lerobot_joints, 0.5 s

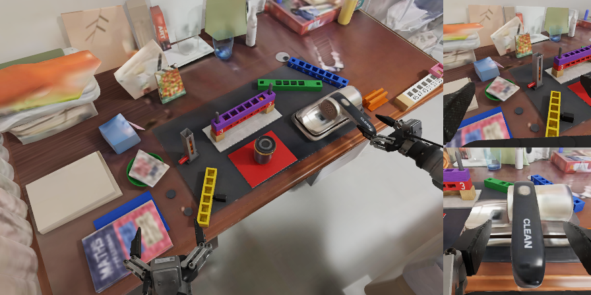R joints -139 8 79 133 76 8 32, 498 -305 118, 96 9 -28, 9 -100 0, 75. L joints 124 -35 -108 -138 -87 32 3, 425 333 272, 92 -26 -28, -27 -96 -1, 100. Camera 231 308 814, 47 -22 -86, -44 -90 -1
{"right_j1.pos": -139.3, "right_j2.pos": 7.9, "right_j3.pos": 78.6, "right_j4.pos": 133.1, "right_j5.pos": 75.6, "right_j6.pos": 8.2, "right_j7.pos": 32.1, "right_grip.pos": 75, "left_j1.pos": 124.2, "left_j2.pos": -34.8, "left_j3.pos": -108.1, "left_j4.pos": -138.2, "left_j5.pos": -86.8, "left_j6.pos": 32.2, "left_j7.pos": 2.9, "left_grip.pos": 100}

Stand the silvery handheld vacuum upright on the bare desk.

{"right_j1.pos": -139.0, "right_j2.pos": 1.2, "right_j3.pos": 78.0, "right_j4.pos": 128.9, "right_j5.pos": 78.6, "right_j6.pos": 10.9, "right_j7.pos": 33.7, "right_grip.pos": 74, "left_j1.pos": 124.2, "left_j2.pos": -34.8, "left_j3.pos": -108.1, "left_j4.pos": -138.2, "left_j5.pos": -86.8, "left_j6.pos": 32.2, "left_j7.pos": 2.9, "left_grip.pos": 100}
